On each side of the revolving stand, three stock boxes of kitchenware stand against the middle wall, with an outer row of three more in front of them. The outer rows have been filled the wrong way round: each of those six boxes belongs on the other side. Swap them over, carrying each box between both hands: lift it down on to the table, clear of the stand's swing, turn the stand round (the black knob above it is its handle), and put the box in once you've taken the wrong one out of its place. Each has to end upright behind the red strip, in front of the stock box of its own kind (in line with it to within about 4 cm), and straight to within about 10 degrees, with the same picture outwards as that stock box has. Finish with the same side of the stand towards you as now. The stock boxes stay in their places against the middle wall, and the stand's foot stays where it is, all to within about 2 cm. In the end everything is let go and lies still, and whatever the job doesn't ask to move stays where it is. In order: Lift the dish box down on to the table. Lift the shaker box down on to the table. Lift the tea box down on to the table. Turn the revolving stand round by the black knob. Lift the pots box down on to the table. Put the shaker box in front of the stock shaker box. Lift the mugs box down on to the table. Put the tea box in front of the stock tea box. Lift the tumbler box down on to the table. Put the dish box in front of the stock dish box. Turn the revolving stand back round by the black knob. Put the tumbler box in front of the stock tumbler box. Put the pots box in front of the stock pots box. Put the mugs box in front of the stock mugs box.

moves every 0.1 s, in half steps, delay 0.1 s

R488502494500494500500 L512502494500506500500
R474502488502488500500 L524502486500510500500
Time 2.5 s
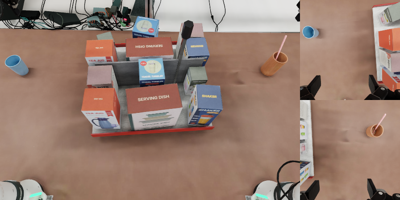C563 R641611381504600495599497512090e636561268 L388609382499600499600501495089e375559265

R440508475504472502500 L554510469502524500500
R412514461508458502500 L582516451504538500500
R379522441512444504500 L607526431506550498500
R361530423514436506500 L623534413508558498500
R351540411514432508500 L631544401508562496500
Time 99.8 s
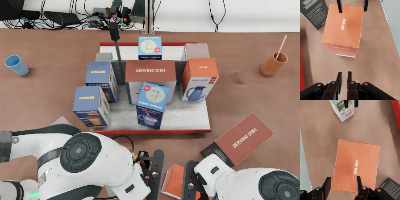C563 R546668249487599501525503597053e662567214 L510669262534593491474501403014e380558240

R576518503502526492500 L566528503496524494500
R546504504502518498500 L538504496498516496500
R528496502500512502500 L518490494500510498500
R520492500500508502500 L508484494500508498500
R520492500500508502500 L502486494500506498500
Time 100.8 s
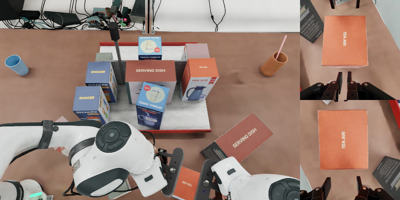C563 R556671250492600503536500593053e670572209 L519673263535593486464499407014e392560250

R500496496 L496496498
R498500496 L496498500
R496502494 L496498500
R496504494
R496504494
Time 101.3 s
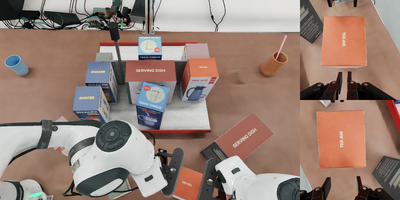C563 R556670250490599503537501593053e672574208 L519672263535593485464499407014e392560250

R496504494
R496504496 L496502500
R496504498 L496502500
R496504500 L496502500
R496504500 L496502500
R498538500 L498522502
R498570500500498496500 L500540504502500498500
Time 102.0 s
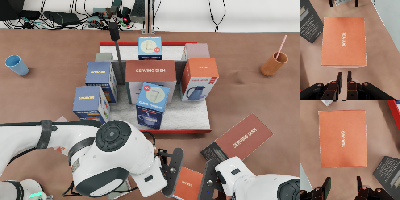C563 R556670249491600502536501593053e670573209 L518672263535593485464499407014e392560250

R496614500 L504564504
R496646500 L510584504
R490638502 L522584498
R486618502 L532578494
R476572504 L542554490498502496500
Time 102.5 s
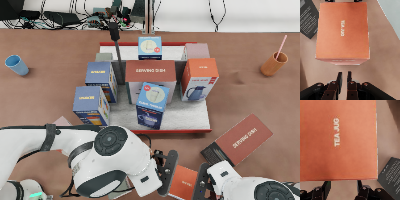C563 R557693250492600503536500593053e659566214 L516683263535593487465500406014e395561252

R466534508 L548534488498502494500
R454502514502500504500 L558512485498502490500
R442480519504500510500 L566496481498502488500
R438470523506498514500 L572490475496502486500
R438466523508498514500 L572490473494502484500
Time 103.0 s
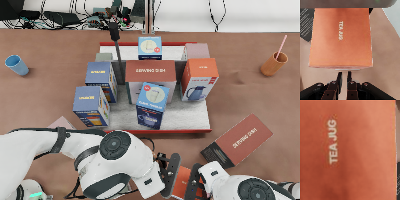C563 R552695250490600501536502593053e650562219 L520684262538591486464501407014e399562254

R444466523508498514500 L566488475494502486500
R442460525510498516500 L564484475496502484500
R440442529510498516500e512514466 L558466479496502484500
R438424531512498518500e524520458 L552450483498502484500
R436404541510498516500 L548430492498500482500
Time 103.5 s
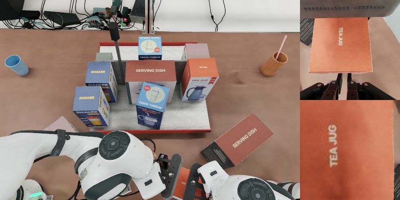C563 R552695250491600501536502593053e651562218 L521683261540590485463501407014e397561253

R434386549510498516500 L544412498496500482500
R433366565510496516500 L548388514494498478500
R431354579512496516500 L552372529492498476500
R431354607510494514500 L559366555492496474500
R429360627508490512500 L563366575490494474500
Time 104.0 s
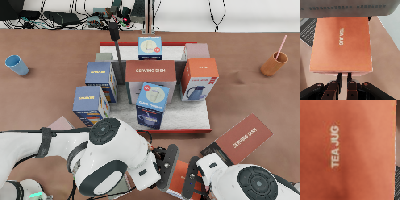C563 R550684256492600499535504594053e652563215 L519673267545587482464499407014e392560251

R442370657510488510500 L579382607492490478500
R452380678510486510500 L595398629492488482500
R466400698512482512500 L611416645494484484500
R472420708512480512500 L622432653494484486500
R488442708512478510500 L638454653496482488500
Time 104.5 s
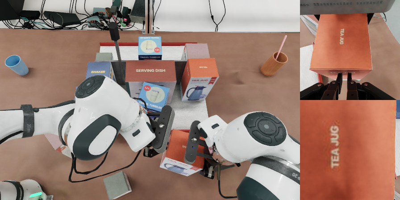C563 R552669283490599499526503596053e649562217 L521657292552584485472500404014e390560253

R498458706510478506500 L649472651496480490500
R512470698510474504500 L661484644496476492500
R520476692510472504500 L667488638496474494500
R522480680510472504500 L667490628496472496500
R524482668510472502500 L667490622498472498500
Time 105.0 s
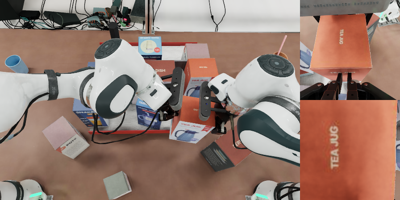C563 R566668315489599498512503599053e642559228 L534655319554584492485501401014e401565266

R517488644510474502500 L655498604500472500500
R513496624510476502500 L645504591502474504500
R501510592510482504500 L627518569502478506500
R491522566510484504500 L613530553504482506500
R476530546510490502500 L598542537504486504500
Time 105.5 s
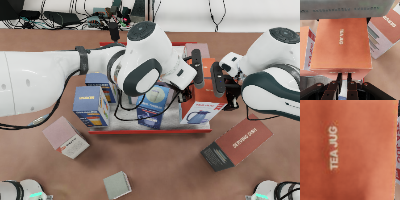C563 R578672334489599497501503600053e638557239 L546658334547588499497500400014e413574276

R464534532510492502500 L588548527506490502500
R458534524510494502500 L578550517504492498500
R454532518512494502500 L570548511504494494500
R454524516512496502500 L568540507504494492500
R454516516510496502500 L566534507504494492500
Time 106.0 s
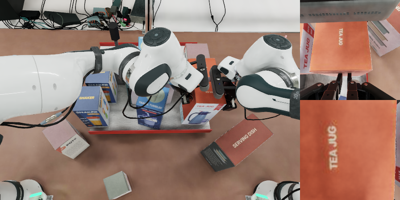C563 R580683336489599497499503600053e635557245 L547669335541591499499499400014e418579279

R468506512508496500500 L552530509504494494500
R482500510508496498500 L538528510504494498500
R516496512506498496500 L506530512504496502500
R548494514506498494500 L474530512502496506500
R546492514506498494500 L474530512502496506500
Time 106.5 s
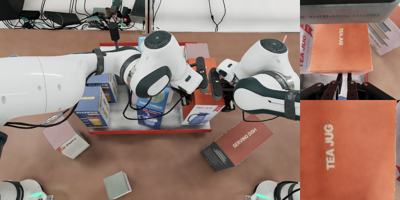C563 R581684336490599497500503600053e634557247 L547670335541591499499499400014e419579279

R540490512506498494500 L476528512502496504500
R524488508506496496500 L482524512504496504500
R514486504506496496500 L490522510
R512486504506496496500 L496518510
R512486504506496496500 L498518510
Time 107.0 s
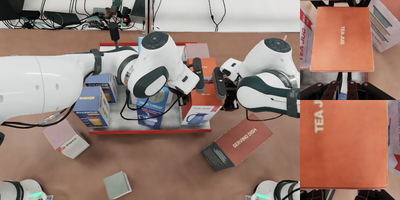C563 R584685338491600497500503600053e635557247 L544671335539592498499499400014e418579279

R510486504506498496500 L498516510
R506486502506498498500 L500514508
R504486498 L502510506
R502490496 L506506504
R502496494 L506502502
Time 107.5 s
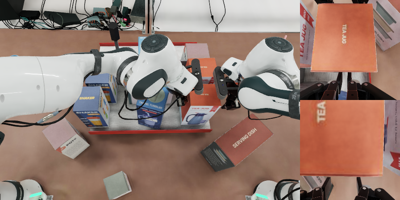C563 R585683338492600499498501600053e635557246 L543673337539592501500501400014e418579279

R502500496 L506502502
R500504498 L506502502
R500504502 L506502502
R498504502 L506502502
R498502504 L506502502
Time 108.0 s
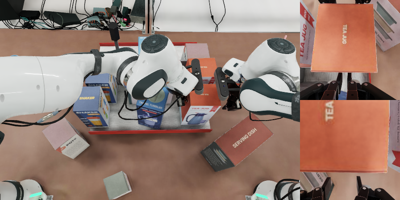C563 R586683338492600499498500600053e636557244 L543673337539592501501501400014e418579280

R498502504 L506502502
R498502504 L506502502
R498502504 L506502502
R498502504 L506500502
R498502504 L504500502
R498502504
R498502504
R498502504
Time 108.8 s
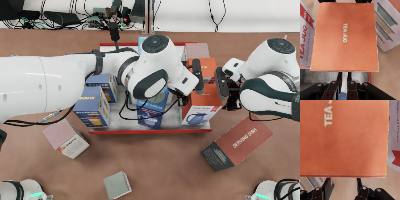C563 R586683338492600500498500600053e636557244 L544674337539592501501501400014e418579280

R498502502
R498502502
R498486502 L498480500
R498468502 L498462500
R496436502 L498432498
R498406498 L494406496
R500376494 L490388494
R504358490 L484380492
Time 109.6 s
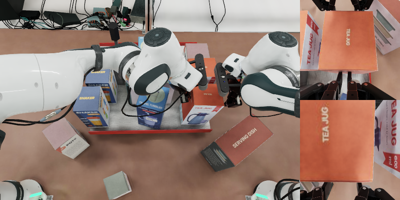C563 R584675340493600499498500600053e637557242 L546665338540592501501501400014e417579279

R490356484500502500500 L466394490498502502500
R474364480500504500500 L450414490498504502500
R432392473500510500500 L412450493498510502500
R394418469498514500500 L380474493498516500500
R352454463496518500500 L340492490498524498500
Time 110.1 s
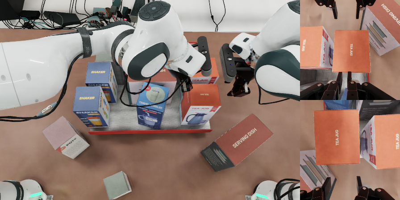C563 R578652339493600502504498600053e638557236 L541650341540592501499502400014e411573277

R322478462494520502500 L312498484496528498500
R304502464492522502500 L294506478496530496500
R296516470490524502500 L288510474498530494500
R306534480490522504500 L302526468496528494500
R320546488492520504500 L318540464496524494500
